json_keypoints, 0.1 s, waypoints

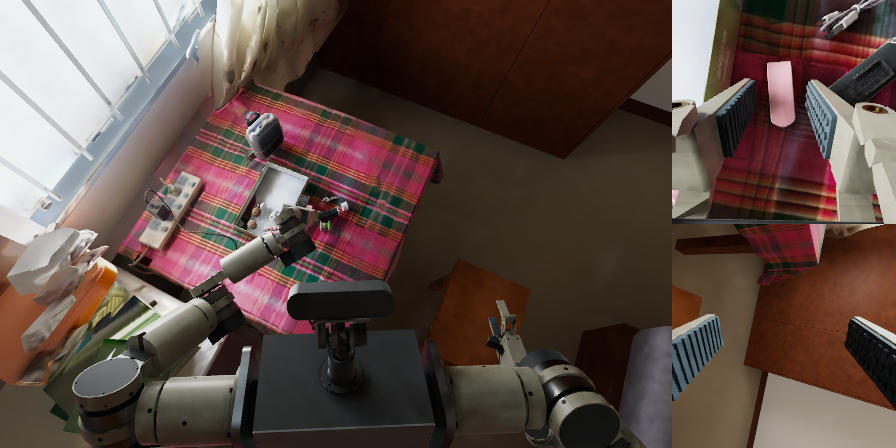R 212 -448 96, 92 0 -39, 39 1 92, 76. L 551 79 36, 41 -13 -90, -31 -95 0, 35. Camera 44 17 1248, 36 -2 -93, -4 -100 1
{"right": {"points": [100.9, -447.2, 142.2, 193.1, -448.1, 51.8, 230.0, -447.3, 140.0]}, "left": {"points": [500.7, 95.5, 143.9, 542.1, 53.4, 35.9, 559.0, 105.5, 36.0]}}

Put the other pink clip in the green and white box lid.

{"left": {"points": [503.4, 94.8, 139.2, 544.9, 53.2, 31.2, 561.5, 104.3, 31.3]}}
